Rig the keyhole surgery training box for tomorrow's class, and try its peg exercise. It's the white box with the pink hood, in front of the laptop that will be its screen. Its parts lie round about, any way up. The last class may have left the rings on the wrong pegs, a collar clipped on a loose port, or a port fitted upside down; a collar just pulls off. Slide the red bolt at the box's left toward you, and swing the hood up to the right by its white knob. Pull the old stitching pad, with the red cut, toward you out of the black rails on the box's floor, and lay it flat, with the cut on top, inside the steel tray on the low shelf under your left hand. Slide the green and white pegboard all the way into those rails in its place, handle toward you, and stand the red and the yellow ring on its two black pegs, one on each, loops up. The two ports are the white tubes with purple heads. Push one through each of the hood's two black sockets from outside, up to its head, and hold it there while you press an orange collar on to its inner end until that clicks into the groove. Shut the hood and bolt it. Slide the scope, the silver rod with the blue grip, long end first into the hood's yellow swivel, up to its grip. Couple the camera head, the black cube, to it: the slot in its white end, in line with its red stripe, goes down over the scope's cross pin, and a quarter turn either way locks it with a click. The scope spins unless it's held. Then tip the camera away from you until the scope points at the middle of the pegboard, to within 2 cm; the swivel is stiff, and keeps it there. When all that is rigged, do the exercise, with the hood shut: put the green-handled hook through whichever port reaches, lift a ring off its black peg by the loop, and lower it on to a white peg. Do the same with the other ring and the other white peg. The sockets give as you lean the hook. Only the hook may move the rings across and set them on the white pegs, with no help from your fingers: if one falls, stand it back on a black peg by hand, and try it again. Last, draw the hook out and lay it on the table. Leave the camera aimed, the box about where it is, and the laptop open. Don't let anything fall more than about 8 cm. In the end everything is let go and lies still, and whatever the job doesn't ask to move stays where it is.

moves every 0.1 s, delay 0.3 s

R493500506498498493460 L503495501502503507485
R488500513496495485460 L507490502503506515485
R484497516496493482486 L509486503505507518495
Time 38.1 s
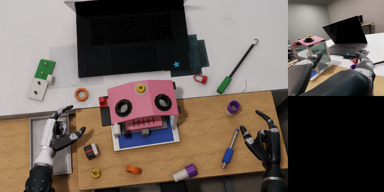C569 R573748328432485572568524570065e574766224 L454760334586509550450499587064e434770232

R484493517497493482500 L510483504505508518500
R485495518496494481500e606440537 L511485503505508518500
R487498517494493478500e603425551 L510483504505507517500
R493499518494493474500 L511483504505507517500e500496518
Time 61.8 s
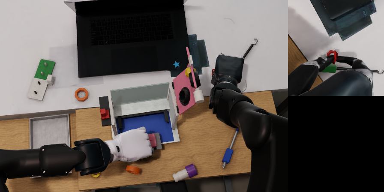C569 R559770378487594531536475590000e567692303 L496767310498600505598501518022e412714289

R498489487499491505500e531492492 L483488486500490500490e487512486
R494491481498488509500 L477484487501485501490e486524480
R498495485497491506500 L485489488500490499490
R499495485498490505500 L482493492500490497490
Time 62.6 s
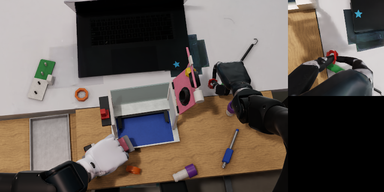C569 R553765366463591517503483599000e584685299 L478756302493600505586504551022e401721278

R498498484498491505500 L479504509500488500490e496519481
R501499483497491505500 L479509508500488499490
R497499476496485507500e520507489 L475512512501485499490
R501500484497491505500e518509490 L480511508500488500490
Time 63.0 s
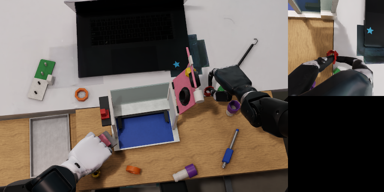C569 R550763360454588508488485598000e591685296 L469756304493600504576503565022e398730269

R502498486496495507500 L479513508499487500490e503521481
R495497479494491509500 L475516512500484499490e505524478
R496497485496493506500 L483514508499489499490
R501499495e511509493 L483516506499489500490
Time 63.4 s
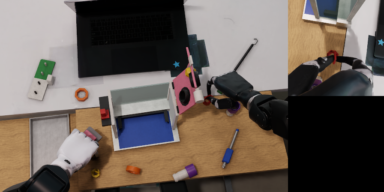C569 R548763352447585496474488596000e597687293 L461759308493600504563502577021e397736263

Re511509493 L477517511501485500490e510523481
R502500501 L482514508500488499490e512524482
R503502499 L484518505498488498490
L478519511500484499490
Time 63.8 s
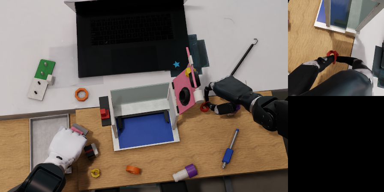C569 R546762347443581488467490594000e600689291 L452764313492600504548501588021e398742257

Re506506495 L482513509500488499490e514519488
Re507508495 L483515507499488499490e518522486
L481518509500485499490
R501502499 L483517507499488499490
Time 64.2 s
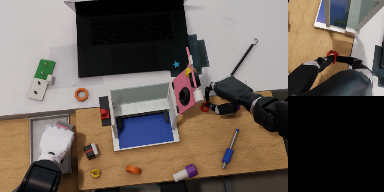C569 R547762347442581488467491594000e601690290 L444770317493600502531500595021e402749251

L487515505500491499490
L489514505501491499490e523520489
Re506508495 L490515504500492500490e528522488
Re506509494 L495516501499493498490
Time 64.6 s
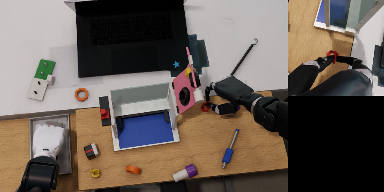C569 R547762347442580488468491594000e603692289 L437776320493600501515500599021e407755248

L497510500499496499490
R502501500 L499507500
R500499500 L500507500e521513492
L500508499e525515490
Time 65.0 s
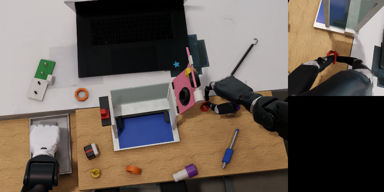C569 R547762347441580488468490594000e604693288 L434781322494600500505500600021e414760245

L503510497
Re504508496 L501510498
Re505509495 L500509498
L500506498499500500517e510506495
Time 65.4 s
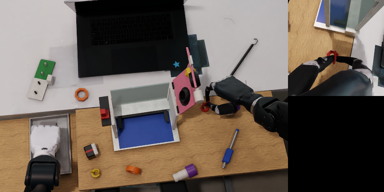C569 R547762347442580488468491594000e604694288 L434783322494600501505500600021e419763243

R501502499 L500503499499500500517e510505497
L501501499500500500513
L500501498
L500502498
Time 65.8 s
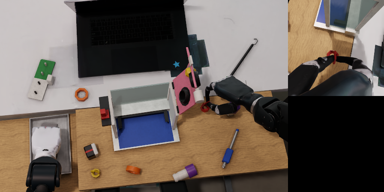C569 R547762347442580488468491594000e605695287 L434785322494600501505500600024e421765241

L499502499
hold
hold
hold
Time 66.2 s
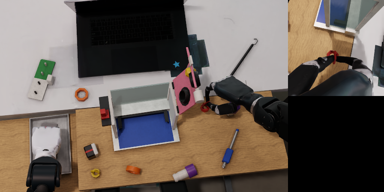C569 R547762347442580488468491594000e605696287 L434785322494600501505500600029e422765241

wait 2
L501488500
L502477500
L499471515502500499500
L496471529
L494478537501499498505e501486535
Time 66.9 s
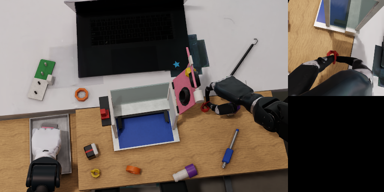C569 R547762347442580488468491594000e606696287 L434784321494600498505502600029e423765242

L494485540501500497505
L494489536501500497500
L495490535501500497500
L494490537
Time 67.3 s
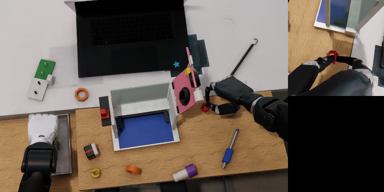C569 R547762347442580488468491594000e606696287 L433776331496600499504501600030e422761252

L493489535501500498500
L494489536500500497500
L493489538e495474530
L493488535501500498500e494474527
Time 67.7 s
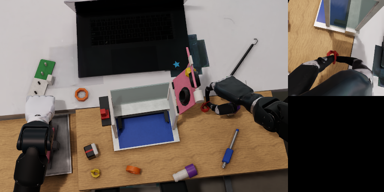C569 R547762347442580488468491594000e606696287 L431774344500600499505501600031e423755262

L492487534501500498500
L492489532
L494490529500500498500
L495490525
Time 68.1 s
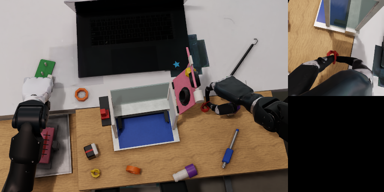C569 R547762347442580488468491594000e606696287 L429772357504600499505500600031e423747273

L497492515
L499496511501499499500
L500501511
L500503510
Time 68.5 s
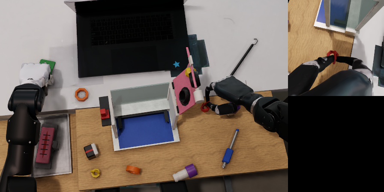C569 R547762347442580488468491594000e606696287 L427770367505600499505501600031e424740280

L502502509500501498500
L502501509
L501501508
L502500508
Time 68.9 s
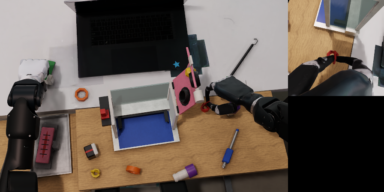C569 R547762347442580488468491594000e606696287 L426771370506600499504500600031e425737283

L502500508
L502499506
L502498503
L502497502
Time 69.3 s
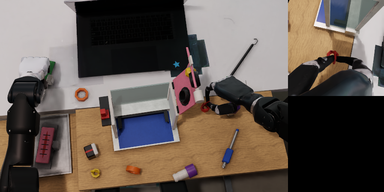C569 R547762347442580488468491594000e606696287 L426772373507600499505500600031e426735285

L501498501
L501498501
L501498501
L501498501
L501498501
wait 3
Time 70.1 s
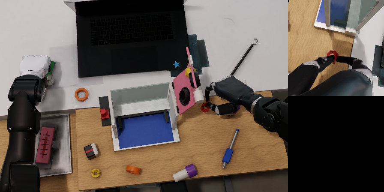C569 R547762347442580488468491594000e606696287 L426772374507600499505500600031e427734286

hold
L500505500
L499510499
L500512498
L501510497
L500511497
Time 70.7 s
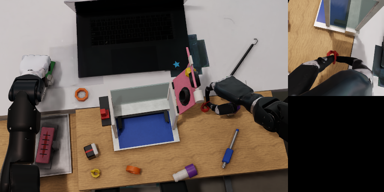C569 R547762347442580488468491594000e606696287 L426773374507600500505500600031e427734286

L500511498
L500511498
L501510498
L500507498499500500466
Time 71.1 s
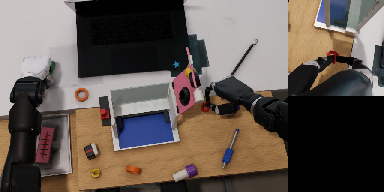C569 R547762347442580488468491594000e606696287 L427775374508600500505499600031e427734286

L500504498499500500466
L500503499499500500483
L500502499500500500483
L500502499500501500483
